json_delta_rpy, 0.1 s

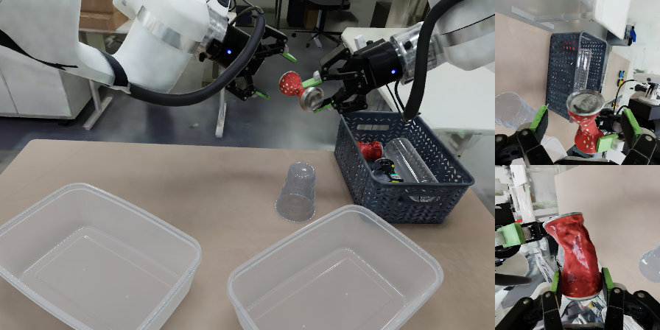R 546 -136 268, 0 86 -50, -1 -50 -86, 50. L 602 -77 277, 24 -83 -51, 12 -49 86, 84. Camera -83 20 573, 79 -5 -61, -1 -100 6

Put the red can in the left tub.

{"right": {"grip": 0.11}, "left": {"position": {"x": 0.1, "y": -2.9, "z": -1.4}, "rotation": {"roll": 0.0, "pitch": -0.3, "yaw": 0.2}}}
